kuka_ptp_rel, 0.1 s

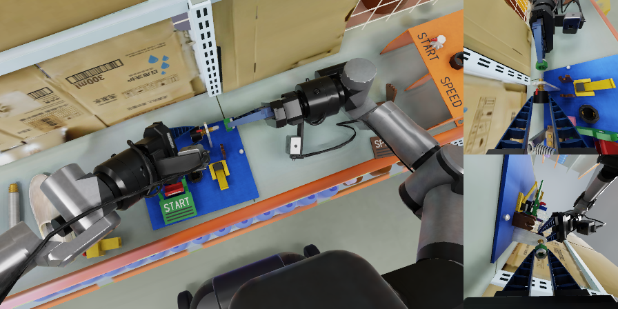R joints -39 -47 35 -64 -151 74 53, 406 -62 83, 3 100 0, -34 1 94, 25. L joints -92 76 -95 -122 -99 -13 -61, 405 31 88, 35 -71 -62, -87 0 -49, 30. Camera 205 11 846, 18 -6 -98, -33 -94 0

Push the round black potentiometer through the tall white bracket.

R: GRIP(0.0)
L: PTP_REL {A1 -0.27, A2 -0.29, A3 1.05, A4 -0.65, A5 -2.32, A6 -2.62, A7 -3.39}
L: GRIP(0.0)
